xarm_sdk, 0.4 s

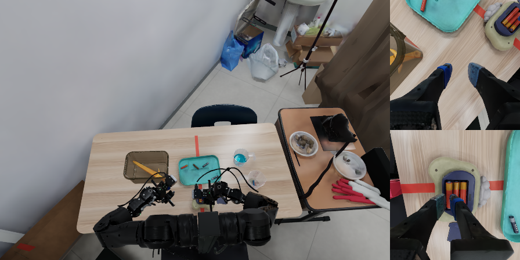R 192 -11 64, 0 37 -93, 100 -2 -1, 6. L 232 151 129, 34 -41 -85, -76 -65 0, 24. Camera -109 45 1244, 53 -2 -85, -4 -100 0
right.set_servo_cartesian([191.7, -11.4, 63.7, -179.6, -21.6, 88.9])
right.set_gripper_position(50)
left.set_servo_cartesian([231.7, 150.9, 128.5, -180.0, -32.2, -49.8])
left.set_gripper_position(215)

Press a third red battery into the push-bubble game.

right.set_servo_cartesian([191.9, -11.0, 62.4, -181.1, -21.8, 88.9])
right.set_gripper_position(0)
left.set_servo_cartesian([231.6, 151.0, 128.4, -180.0, -32.1, -49.8])
left.set_gripper_position(221)
